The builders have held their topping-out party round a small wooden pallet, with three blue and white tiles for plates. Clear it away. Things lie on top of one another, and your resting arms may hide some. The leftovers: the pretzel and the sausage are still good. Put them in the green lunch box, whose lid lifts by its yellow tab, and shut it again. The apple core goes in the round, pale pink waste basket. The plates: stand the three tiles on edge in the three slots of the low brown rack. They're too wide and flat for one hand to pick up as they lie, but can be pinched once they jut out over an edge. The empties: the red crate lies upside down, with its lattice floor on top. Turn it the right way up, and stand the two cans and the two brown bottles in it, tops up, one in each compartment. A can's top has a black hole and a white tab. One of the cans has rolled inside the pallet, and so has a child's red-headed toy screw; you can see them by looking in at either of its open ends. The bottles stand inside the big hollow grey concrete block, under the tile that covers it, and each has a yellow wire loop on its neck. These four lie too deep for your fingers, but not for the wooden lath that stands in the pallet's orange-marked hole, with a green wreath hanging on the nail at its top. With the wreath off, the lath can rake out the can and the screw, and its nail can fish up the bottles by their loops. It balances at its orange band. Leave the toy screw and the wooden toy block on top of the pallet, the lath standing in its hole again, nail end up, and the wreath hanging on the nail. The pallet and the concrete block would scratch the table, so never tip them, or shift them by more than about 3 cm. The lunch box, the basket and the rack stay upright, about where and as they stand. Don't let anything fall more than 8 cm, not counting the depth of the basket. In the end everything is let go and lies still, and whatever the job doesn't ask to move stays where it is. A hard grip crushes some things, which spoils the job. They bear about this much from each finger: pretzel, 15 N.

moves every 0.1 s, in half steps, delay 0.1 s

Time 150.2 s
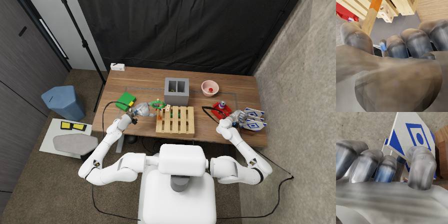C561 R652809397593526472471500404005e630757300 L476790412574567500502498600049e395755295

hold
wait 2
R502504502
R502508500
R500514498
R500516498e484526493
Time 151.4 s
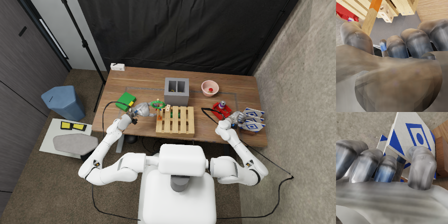C561 R652814398593526473472501404005e625763298 L476790412574567500502498600049e395755295

R500516498e480526491
R500520496
R504514496
R502514498
R500516498e480524493
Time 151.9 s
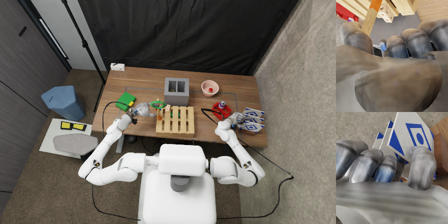C561 R652817398593525473472501404005e622767297 L476790412574567500502498600049e395755295

R500518498e474528491
R500518496
R504508496
R502504498
hold
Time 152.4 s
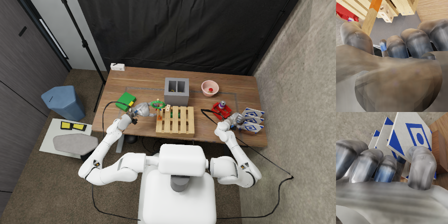C561 R652819398593526473471501404005e620769296 L476790412574567500502498600049e395755295

hold
R500502498500502500528
R500502498500502500528
R500500498500500500517
hold
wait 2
